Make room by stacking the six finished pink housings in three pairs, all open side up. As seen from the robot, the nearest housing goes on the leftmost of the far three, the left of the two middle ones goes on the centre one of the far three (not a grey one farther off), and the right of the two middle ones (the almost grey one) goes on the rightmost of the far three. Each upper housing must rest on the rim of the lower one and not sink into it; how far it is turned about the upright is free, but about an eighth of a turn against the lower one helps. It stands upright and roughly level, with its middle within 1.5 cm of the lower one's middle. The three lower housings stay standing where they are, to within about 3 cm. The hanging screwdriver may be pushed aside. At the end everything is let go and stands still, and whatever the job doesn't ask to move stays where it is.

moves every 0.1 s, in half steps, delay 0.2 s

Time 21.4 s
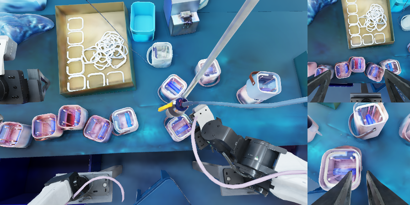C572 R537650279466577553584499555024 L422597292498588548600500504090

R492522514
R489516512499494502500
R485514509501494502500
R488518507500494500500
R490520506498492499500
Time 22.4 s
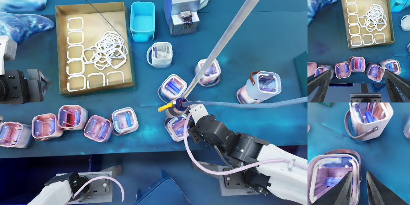C572 R535657283467577554584499554024 L422597292498588548600500504090

R494504498498494499500
R496506499498494499500
R496506499498494499500
R497504497
R499504498
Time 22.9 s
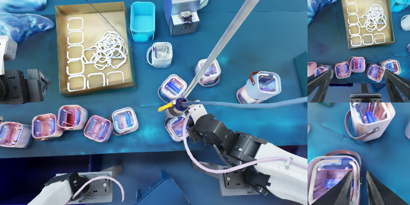C572 R535658284466577554584499555024 L422597292498588548600500504090

hold
hold
hold
hold
hold
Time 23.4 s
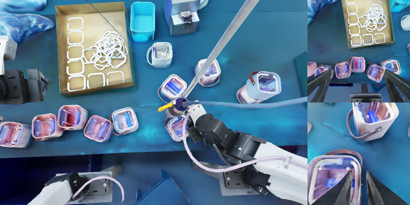C572 R534658283465577553583499556024 L422597292498588548600500504090

hold
R500500500500500500476
R500500500500500500476
R500500500500500500492
hold
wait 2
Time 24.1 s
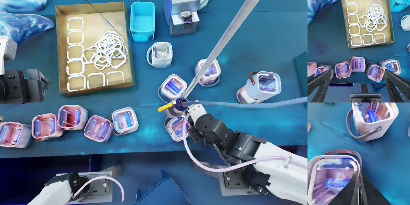C572 R534658284465577553583499556002 L422597292498588548600500504090

R506480502500504500499
R514460504500508500499
R535434515500524500499
R552410530502536501499
R558400546505550503499
R565406550505556503499
R569422551502558501499
R569430553500558500499
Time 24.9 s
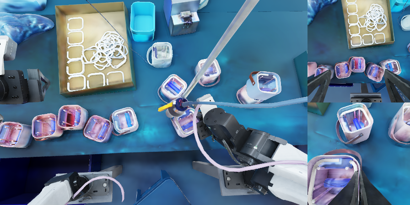C572 R543646288475578558592499540002 L422597292498588548600500504090

R563432560502558501499
R557436567504558501499
R551444573504558501499
R548446579506558502499
R532454558506544502499
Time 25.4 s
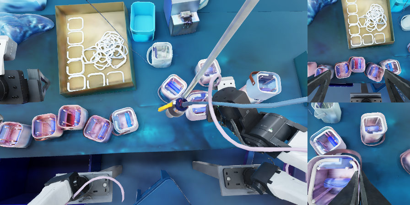C572 R554637301499579561600498504002 L422597292498588548600500504090

R527458563508542502499
R527462565508540502499
R525462571508540500499
R522464566510536501499
R517468554510530501499
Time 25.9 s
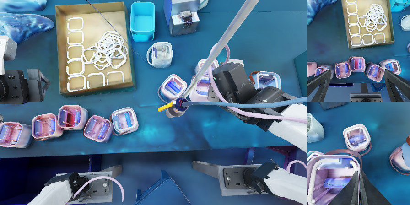C572 R558634314514580559598497481002 L422597292498588548600500504090

R517472548508526500499
R516472541508522500499
R513472537508520500499
R512470532508518500499
R511470530508516500499
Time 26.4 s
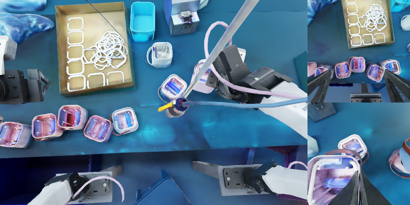C572 R560634320520580557596497471002 L422597292498588548600500504090

R511472530509516498499
R511472528509516498499
R512472526509514498499
R511472521509512498499
R511470515509510498499
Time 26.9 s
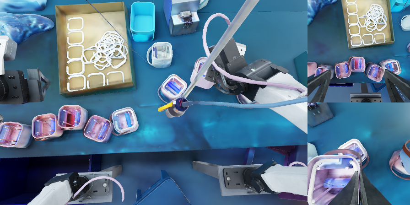C572 R560634324522580556594497466002 L422597292498588548600500504090

R509472513509510498499
R509472513509508498499
R509472513509508498499
R507472512509508498499
R508476510508508500499
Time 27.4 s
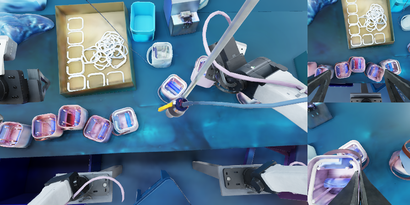C572 R560634325524579556593497465002 L422597292498588548600500504090

R507486506506506500499
R504494501
hold
hold
hold
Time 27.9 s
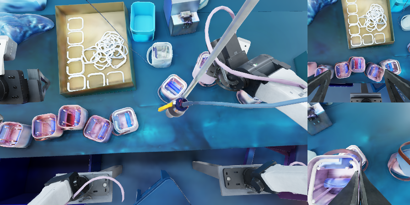C572 R561631326526577558592498461002 L422597292498588548600500504090

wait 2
R517500523500506500499
R536502544500514500499
R535504542500512500499
R532522537498512499499
R522532528498508499499
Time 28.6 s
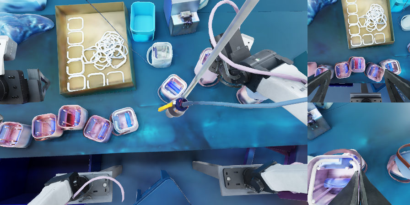C572 R566630332530577557589499455002 L422597292498588548600500504090

R516534533498506499499
R511524528
R506520516
R500518508
R499524502
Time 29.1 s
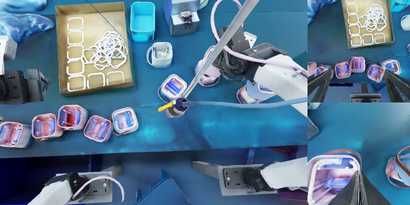C572 R570635335533578553587497451002 L422597292498588548600500504090

R503532497500500500499
R506536491
R505534495
R505534495
R505532497
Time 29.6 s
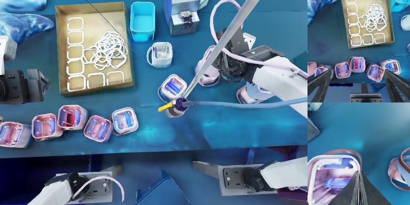C572 R570637336533577555587498450002 L422597292498588548600500504090

R505530497
R505526497
R505526495496500499523
R506526493494500498523
R506528491494500498516
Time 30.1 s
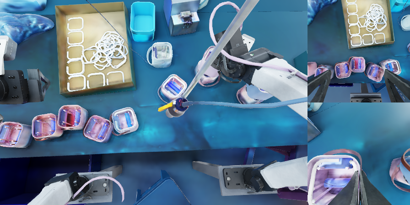C572 R570638336532576556587500450008 L422597292498588548600500504090

R505528489493498496500
R503524490493498496500
R502514494
hold
hold
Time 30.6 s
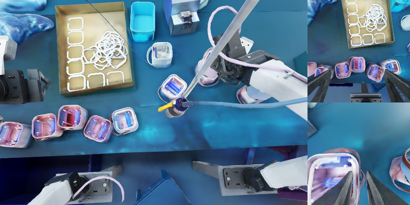C572 R571641335533577554587498450024 L422597292498588548600500504090

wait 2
R498468499 L513512499500508500493
R498438499 L523524498500514500493
R498410499 L534534496502520499495
R503400497503500503521 L548540500504530499492
R510408484501502502521 L559544503509536498492
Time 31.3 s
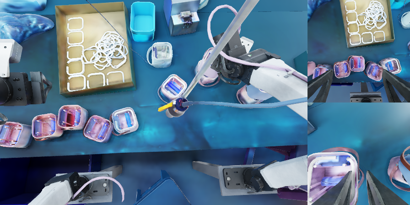C572 R570638336534578553587496450024 L424602291500589545600499501083

R517426475500504500512 L558540507511536499500
R530428464 L560544507511538499492
R541424453502508501500 L559542511513538499492
R547422448501508502500 L559542511511536499495
R552426441503508503500 L559544511511538497492
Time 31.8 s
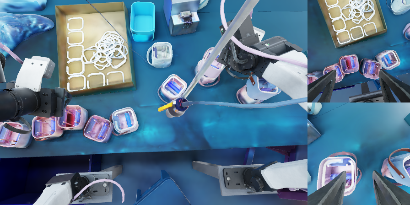C572 R573626333535578552586496449044 L435613289511589543598498480069

R555436438502508501500 L561544512511540497492
R551450439500508500500 L557540511511538497500
R532470455 L561542512513540497492
R516486471 L563544512514544495492
R506496483 L551532511512536495500
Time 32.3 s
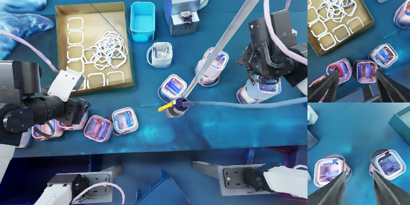C572 R583615324537576553583499444044 L445625289521589540591497459057

R505496487 L552534514512540495492
R505494489 L556538515512544495492
R504494491 L563554512510552494488
R504494491 L562558510508556494492
R504492493 L557550513508558494488
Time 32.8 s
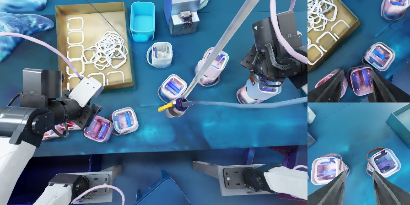C572 R583615322537577551583497444044 L455635289532588535578497438043

R501492496 L552540514510556492492
R501496498 L541526511510544492500
L536522505510540492492
L534520505508540494492
L534524503506538493500
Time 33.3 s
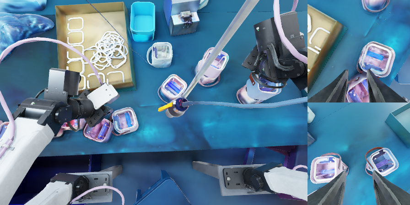C572 R583614321537577551583497444044 L462643291542587527558497419028

L529520499503532495500
L525514500504528493500
L523512500504526493500
L523514500502526494500
L523514500502528494500
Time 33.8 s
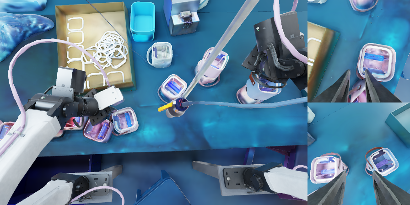C572 R583614321537577551583497444044 L465647291546586521544498410024

L523510500502528492500
L520502503504522493500
L517494505504516493500
L515488506504510493500
L515488506504508493500
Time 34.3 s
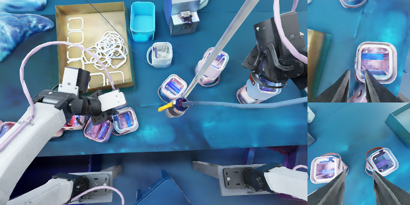C572 R583614321537577551583497444044 L466651290548586514534497406024

L513490505502506492500
L514492504502506494500
L512494503502504494500
L508496502
L504498501
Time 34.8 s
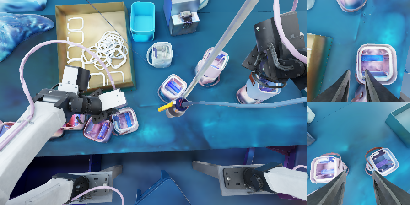C572 R583614321537577551583497444044 L468650291551585514531498405024

hold
hold
hold
L505514503
L511526507
L513536507
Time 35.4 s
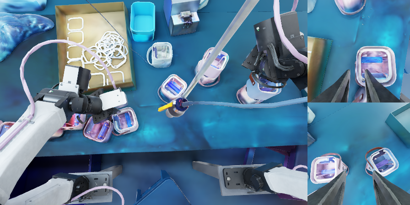C572 R583614322537577552583497444044 L468650292552584514530498405024

L508534502
L503532497
L503528495496496501500
L503530495495496503500
L502532492493496502500
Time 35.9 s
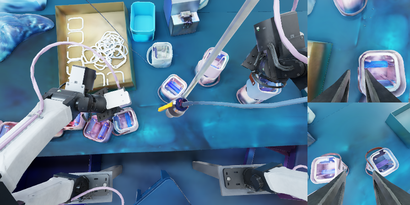C572 R583614322537577552583497444044 L471654294553584515528500404024

L502532492493496502500
L500532492495496503500
L499528489495496503500
L497522489495494503500
L494518490495494503500
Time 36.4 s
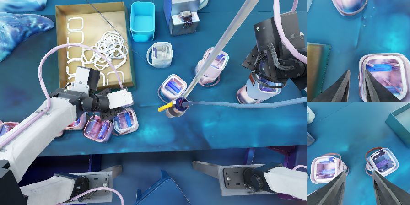C572 R583614322537577552583497444044 L473657294553584514527499404024

L493516488493494502500
L493518486493494504500
L493518486493494504500
L493514488493496502500
L493510494
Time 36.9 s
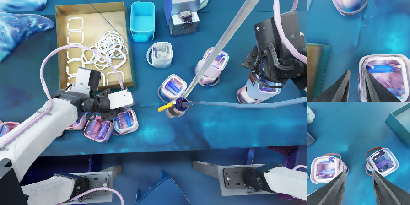C572 R583614322537577552583497444044 L473658294553584514528498404024

L494506498
L496504499
L496502501
hold
hold
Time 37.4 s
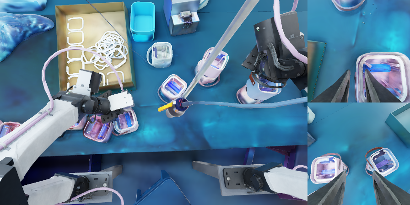C572 R583614322537577552583497444044 L473659293552584513529497404024

hold
hold
L500498500502500501476
L500498500502500501476
L500500500502500501492
hold
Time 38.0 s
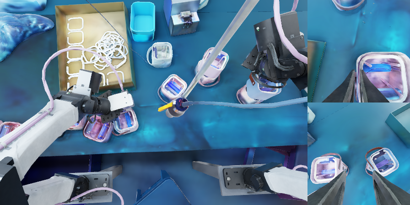C572 R583614322537577552583497444044 L472659293552584514529498404002

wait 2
L513486507
L525474515500502500498
L545460532500504500498
L562446547
L563446552501502498498
L568434555499504498498
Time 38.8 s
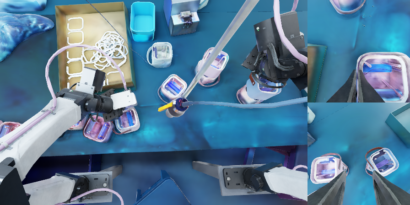C572 R583614322537577552583497444044 L479655297551585513526499403002

L574422558496506499498
L580406566496508499498
L578396566496510499498
L566414554494508500498
L555440541489508501498
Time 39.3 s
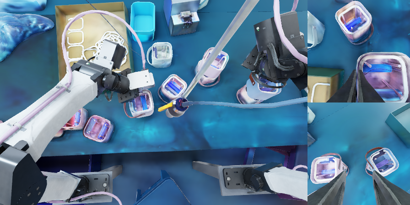C572 R583614322537577552583497444044 L493641311553584512520501402002

L542462528487506503498
L528480511487504503498
L526486511491504502498
L528488513494502500498
L531490523
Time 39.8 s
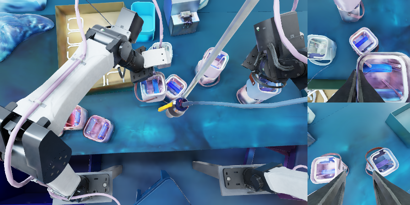C572 R583614322537577552583497444044 L502633319552585507516498401002

L531490523499502498498
L524490519
L523488516
L521486516
L523486514
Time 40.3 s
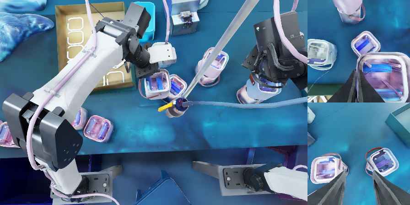C572 R583614322537577552583497444044 L505634323552585506515497401002

L523488514
L521488514
L516488508
L513488505
L510488503
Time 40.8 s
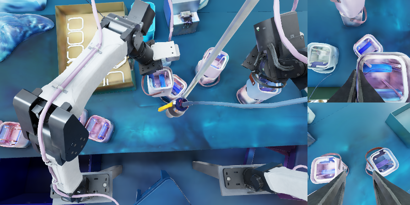C572 R583614322537577552583497444044 L508634325552585505515497401002

L509488504
L509488504
L509488504
L510488503
L508494502
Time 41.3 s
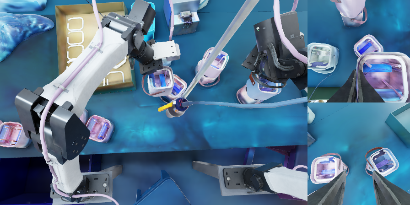C572 R583614322537577552583497444044 L508633325552585506515497401002

L504498499
hold
hold
hold
hold
